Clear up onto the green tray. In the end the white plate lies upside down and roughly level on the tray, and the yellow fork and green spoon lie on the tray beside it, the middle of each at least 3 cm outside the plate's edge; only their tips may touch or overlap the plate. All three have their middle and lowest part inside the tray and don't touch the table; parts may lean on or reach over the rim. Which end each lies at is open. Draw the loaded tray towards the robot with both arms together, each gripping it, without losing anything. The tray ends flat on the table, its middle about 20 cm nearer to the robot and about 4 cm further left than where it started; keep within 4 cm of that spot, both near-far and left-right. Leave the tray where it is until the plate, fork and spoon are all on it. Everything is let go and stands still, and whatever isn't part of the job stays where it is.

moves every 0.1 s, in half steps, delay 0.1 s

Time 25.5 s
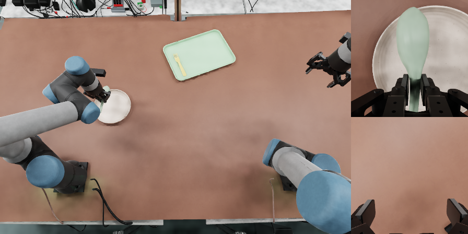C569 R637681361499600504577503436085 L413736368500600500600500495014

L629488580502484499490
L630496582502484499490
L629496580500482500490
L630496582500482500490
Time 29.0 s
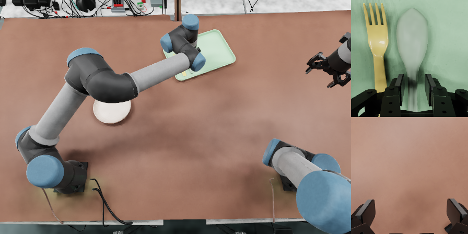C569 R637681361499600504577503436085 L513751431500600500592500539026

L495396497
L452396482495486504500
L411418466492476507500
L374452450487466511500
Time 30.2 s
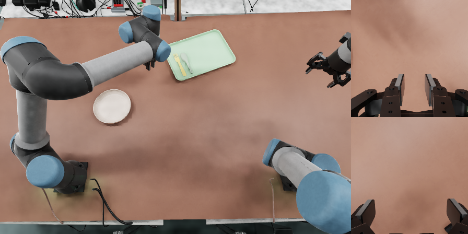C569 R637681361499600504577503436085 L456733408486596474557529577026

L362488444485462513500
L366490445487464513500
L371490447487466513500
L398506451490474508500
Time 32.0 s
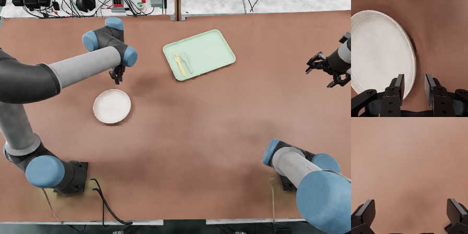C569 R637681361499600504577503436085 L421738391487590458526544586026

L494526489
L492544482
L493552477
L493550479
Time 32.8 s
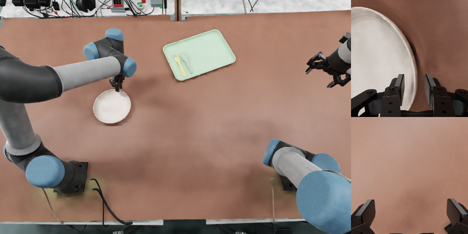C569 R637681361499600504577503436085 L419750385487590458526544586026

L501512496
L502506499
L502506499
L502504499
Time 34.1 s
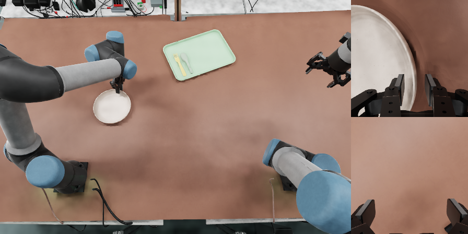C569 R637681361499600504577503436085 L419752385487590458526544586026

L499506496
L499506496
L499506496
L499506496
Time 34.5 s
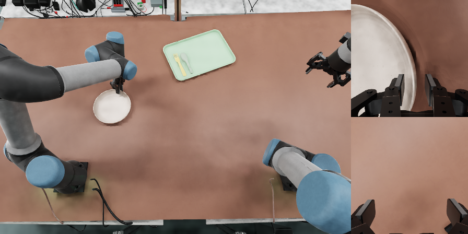C569 R637681361499600504577503436085 L419753384487590458526544586026

L499504496
L499504496
L499502496500500500474
L497502497500500500474
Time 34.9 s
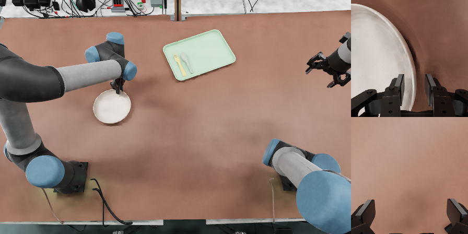C569 R637681361499600504577503436085 L419753384487590458526544586023

L497500499500500500477
L500500500500500500492
L500500500500500500493
L500498500500500500493
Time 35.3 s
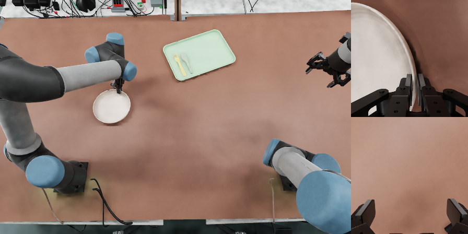C569 R637681361499600504577503436085 L419753384487590458526544586007

L500498500500500500493
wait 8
L501482502
L500464500
L506422504504500499493
L511394509506500498493
L548386533520500496493
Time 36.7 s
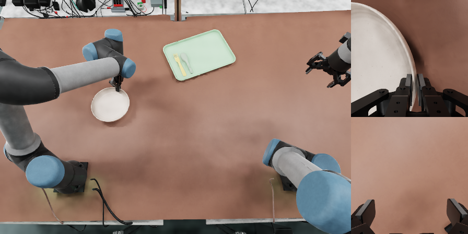C569 R637681361499600504577503436085 L421739385488591460527542587007

L581398554531500492493
L611416571544500488493
L615424576546500485493
L620432577548500485493
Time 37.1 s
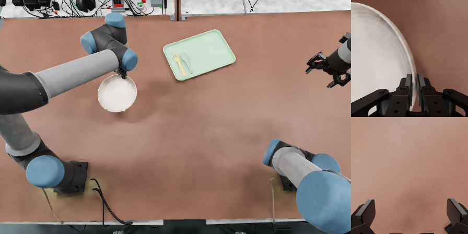C569 R637681361499600504577503436085 L437725395494598481528520594007

L620430579548500486493
L622430578548500486493
L621430581548500486493
L623438582548500485493
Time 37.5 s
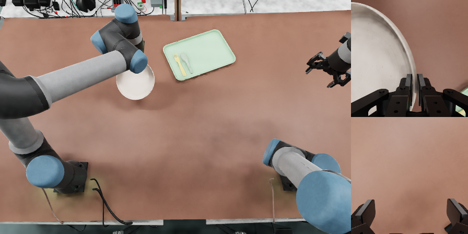C569 R637681361499600504577503436085 L458712409503599511529489595007

L625444581549500484493
L628454582550500486493
L630460582552500485493
L631470586552500485493
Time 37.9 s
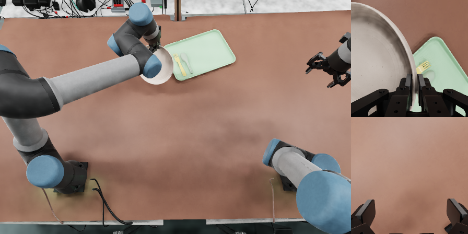C569 R637681361499600504577503436085 L484701426514588545526453584007

L633476585551500483493
L633482585552500485493
L635484584552500485493
L633488585554500485493
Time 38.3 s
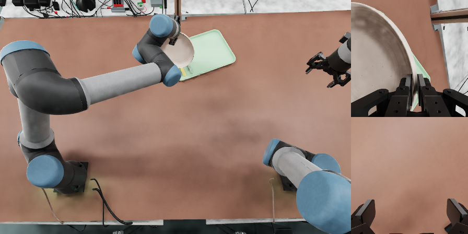C569 R637681361499600504577503436085 L508696442522567571519425564007

L633490585556500484493
L630500582561500482493
L627508579567500480493
L608524566565500481493
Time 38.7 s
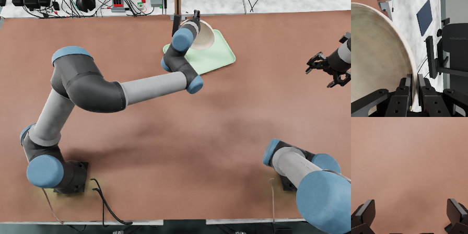C569 R637681361499600504577503436085 L531694457528531591508405529007

L589532555563500481493
L560550537546500487493
L544564526535500491493
L520564510516498497493
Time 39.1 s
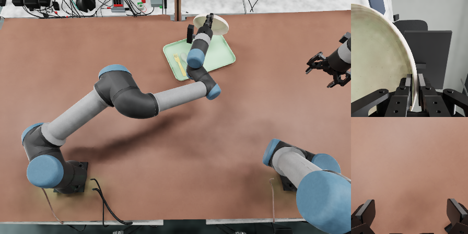C569 R637681361499600504577503436085 L542700463529503596501400503006

L509558503506498500494
L499546498
L500536500
L500528500
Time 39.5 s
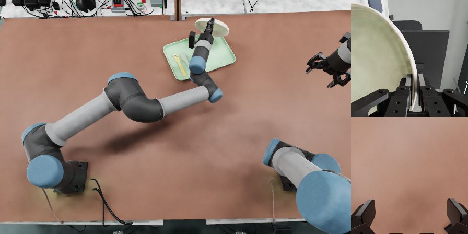C569 R637681361499600504577503436085 L543708464529500596500400500006

L500528500
L499522498
L499516498
L500512500
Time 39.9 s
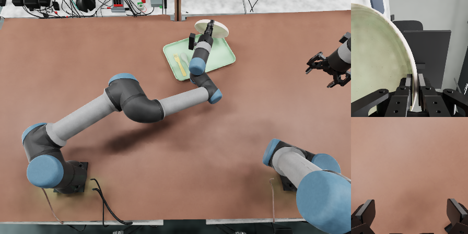C569 R637681361499600504577503436085 L543709464529500596500400500006

L500512500
L500512500
L499508498
L500504500
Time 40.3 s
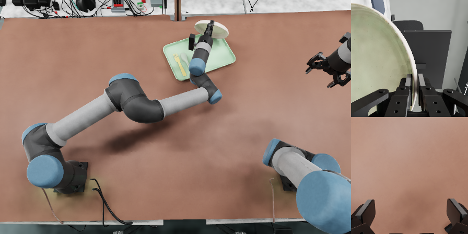C569 R637681361499600504577503436085 L543711464529500596501400500006

hold
hold
hold
hold
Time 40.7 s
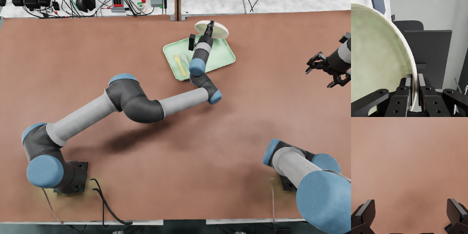C569 R637681361499600504577503436085 L543711464529500596501400500006

L500500500500500500514
L500500500500500500506
L500500500500500500511
hold
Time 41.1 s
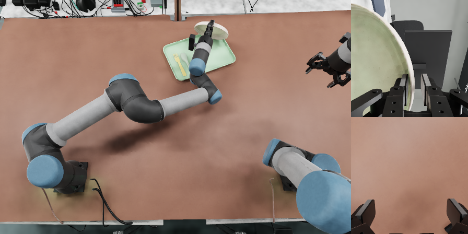C569 R637681361499600504577503436085 L543711464529500596501400500013

L500500500500500500507
hold
L496504489496500501512
L493508477490500503510
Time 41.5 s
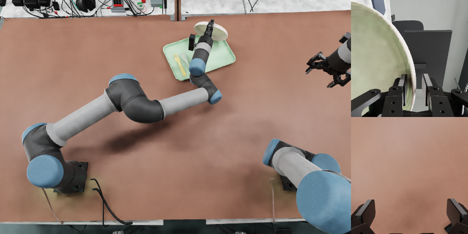C569 R637681361499600504577503436085 L542712463529502596502400502025

L489512468484500503519
L491510465482500504510
L491516465478500505519
L491520465477500506510
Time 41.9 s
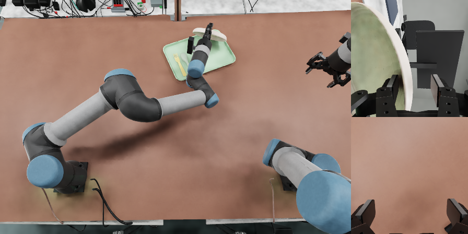C569 R637681361499600504577503436085 L541716458528513595504401512041

L492526469475500506519
L495530470475500506510
L496536476473502507520
L498538480469502508511
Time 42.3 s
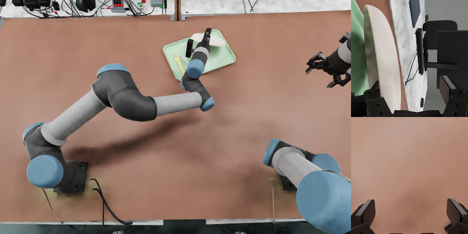C569 R637681361499600504577503436085 L539724452527532591510405531066

L499542484467500509519
L498542486465500509509
L496542489465500509513
L494542489465500509505
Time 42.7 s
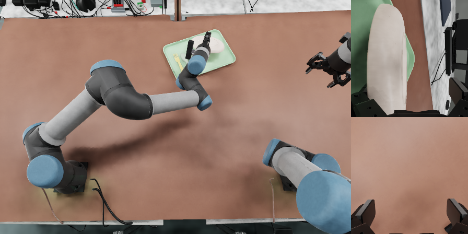C569 R637681361499600504577503436085 L539734449524553581516415551082

L496542489465500509505
L496542489467500509500
L496536489467500509500
L496532489471500507500
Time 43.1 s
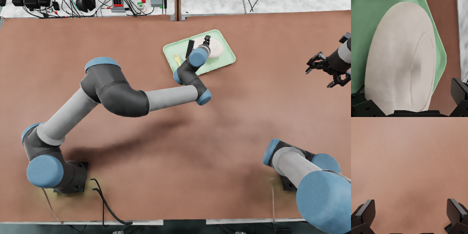C569 R637681361499600504577503436085 L538743447521569569521428566085

L497520490475500506500
L498514492480500504500
L498508492485498505500
L498508492486498502500
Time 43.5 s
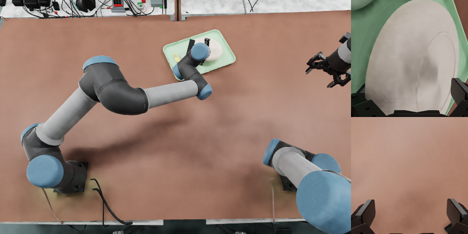C569 R637681361499600504577503436085 L537747445517579559524438575085

L496504489488500502500
L497504484490500501500
L496498480494500502500
L496496480496500501500
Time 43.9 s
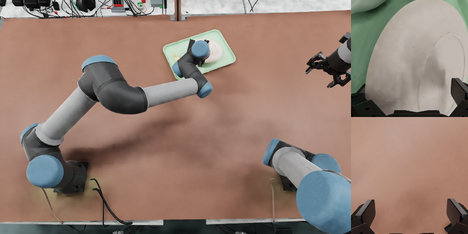C569 R637681361499600504577503436085 L536750443516583554524444579085

L496492482
L496492482496500499500
L499490490
L500490494
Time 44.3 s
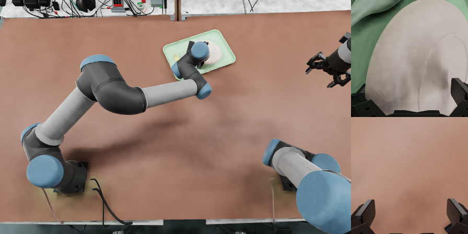C569 R637681361499600504577503436085 L535750440515584552525446581085

L502490499
L502490499
L502490499
L502490499
L502492499
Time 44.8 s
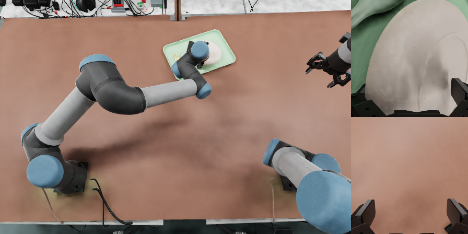C569 R637681361499600504577503436085 L535749440515584552525446581085

L502494499
L502496499
hold
hold
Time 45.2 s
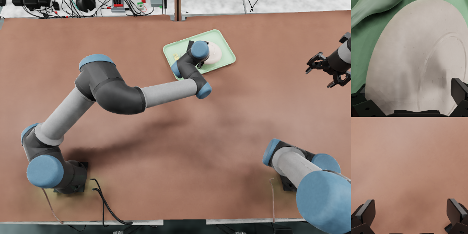C569 R637681361499600504577503436085 L535749440516584552524446580085

hold
L504498511504500499500
L507496523
L511494532508500498500
L509498535508500499500
L508500537510500499500
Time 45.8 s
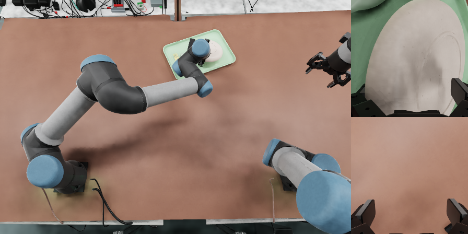C569 R637681361499600504577503436085 L537746444517582555523442578085

L507502542510500499500
L505490536518500496500
L504478530525500494500
L500466521531500492500
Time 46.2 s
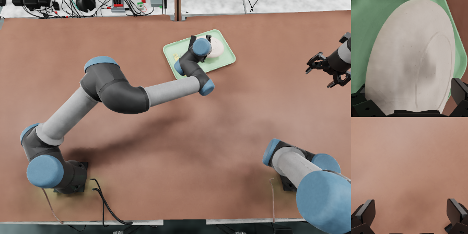C569 R637681361499600504577503436085 L539742451520573565521432570085

L499462517533500491500
L500460513533500491500
L500456513535500491500
L502456514533500491500
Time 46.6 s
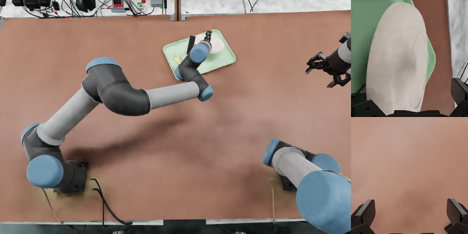C569 R637681361499600504577503436085 L540733453524558578517419556085

L501460515533500491500
L503460516533500491500
L504460518533498491500
L504460520533498491500
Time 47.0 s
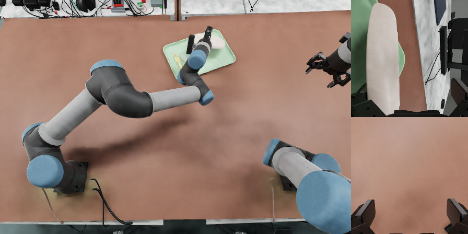C569 R637681361499600504577503436085 L541722456527536589510407535085

L504462520531500492500
L504468518531500492500
L504470520529500493500
L502476520527498493500
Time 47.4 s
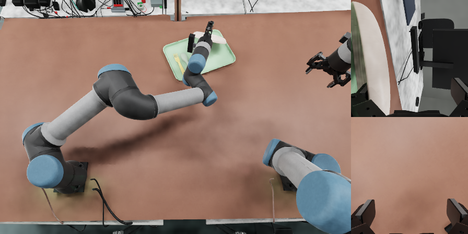C569 R637681361499600504577503436085 L542713460529516594504401516085

L503480522525500494500
L500486513520498496500
L495490504512500498500
L493496492
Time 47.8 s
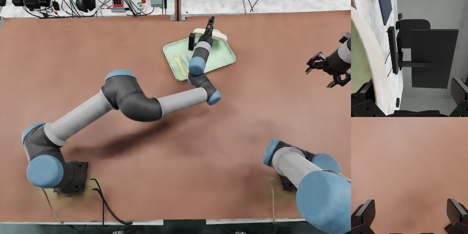C569 R637681361499600504577503436085 L542709461529505595501400505085

L492498490
L494500494
L495502497
L498504501
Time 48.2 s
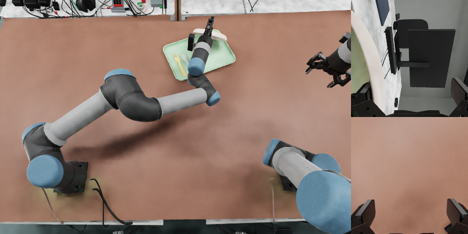C569 R637681361499600504577503436085 L542708460530505595501400505085

L498504501
L498504501
L498506501
L498504501
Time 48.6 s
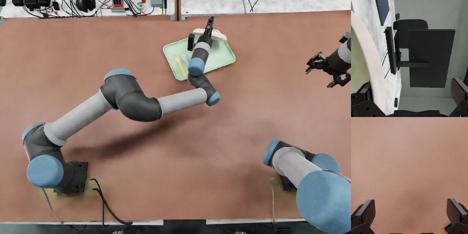C569 R637681361499600504577503436085 L542708460529505595501400505085

L498504501
L500504500
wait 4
L498512494492500502500
L496522487487500504500
L493528479479500507500
L494524477479500507500
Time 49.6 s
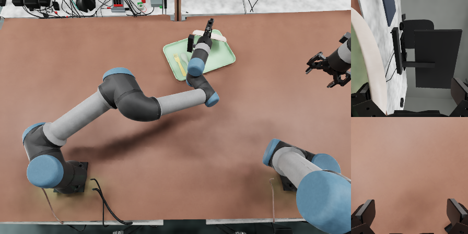C569 R637681361499600504577503436085 L541713458529512595504401512085

L494524477478500505500
L495524478478500505500
L495528478477500506500
L495528478477500506500
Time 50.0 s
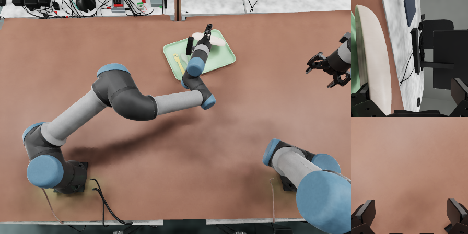C569 R637681361499600504577503436085 L539720454527529592509404528085

L497532478477500506500
L498532480477500506500
L498534482475500506500
L497536484473500507500
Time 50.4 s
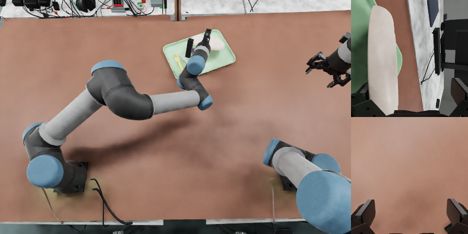C569 R637681361499600504577503436085 L539728450526544586514410542085

L497536484473500507500
L496538487473500507500
L496538489473500507500
L495538491471500507500
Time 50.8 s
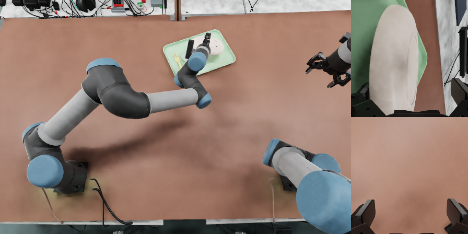C569 R637681361499600504577503436085 L538736448523558578518419556085

L498536492471500507500
L498534494473500507500
L498528494477500506500
L498526494478500505500
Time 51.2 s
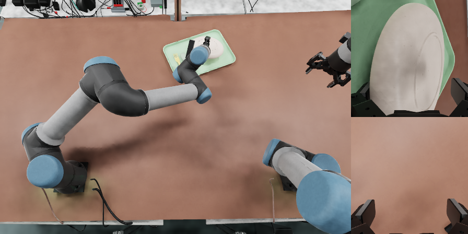C569 R637681361499600504577503436085 L538744446519573565522432570085

L498520494480498504500
L498516494482498504500
L496514493484498503500
L495514491486500502500
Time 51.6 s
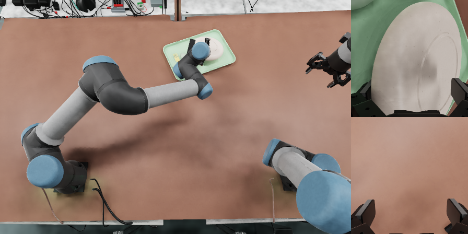C569 R637681361499600504577503436085 L537747445517580558524440576085

L496510487490500503500
L495504485494500502500
L494498483496500501500
L494494483
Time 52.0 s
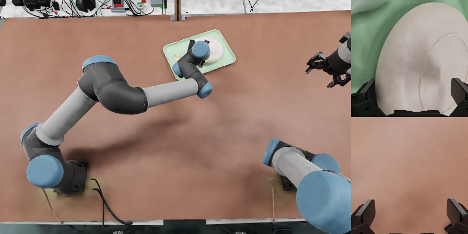C569 R637681361499600504577503436085 L536750442515583554525444579085

L496494482496500499500
L496492482
L501490489
L500490494
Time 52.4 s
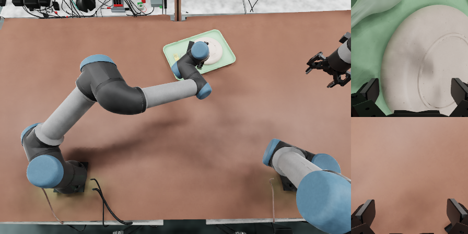C569 R637681361499600504577503436085 L535750439515584552525446580085

L502490499
L502492499
L504490499
L502490499
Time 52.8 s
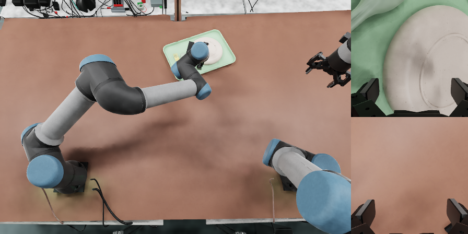C569 R637681361499600504577503436085 L535749439515584552525446580085

L502494499
L502496499
hold
hold
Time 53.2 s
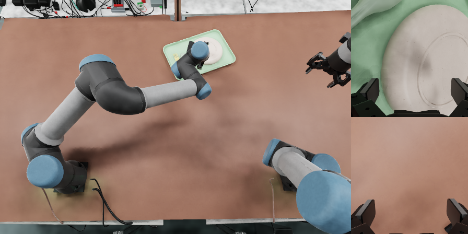C569 R637681361499600504577503436085 L535749439516584552525445580085

hold
R492508513500496500500 L500490500
R482516529500490500500 L499478498
R461536561500480500492 L499458496
R448550584499472498492 L498444492
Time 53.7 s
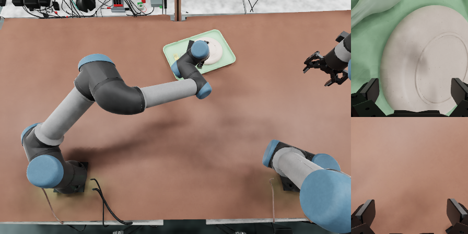C569 R633685367499600504581503442080 L535744439516584552525445580085

R432564608499466498487 L494430489
R428566616499464498493 L492424488499502503500
R426568621498462501488 L469438483492516509492
R426568621498460501493 L450456476485528513492
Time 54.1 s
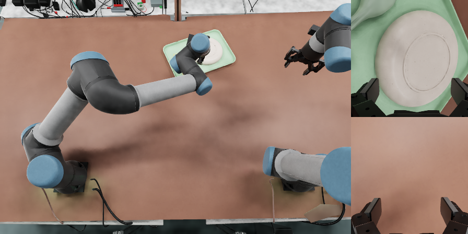C569 R622696385499600503591502459070 L534733437516585551527447580084

R424568622499460498487 L430486472478538518483
R424568622499460498493 L426504474479540519490
R424568622499462498488 L420518475478542522482
R426570621500462500494 L420518474477544520490
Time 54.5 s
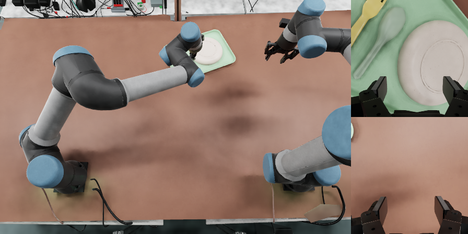C569 R609709407499600501598501483056 L521732432516592535553462576065

R424570622500462500488 L420518474477542520482
R424570622500460500493 L420518474477542520490
R422570622499460498487 L420518475479542519481
R423570620499460498493 L421518477479542519491
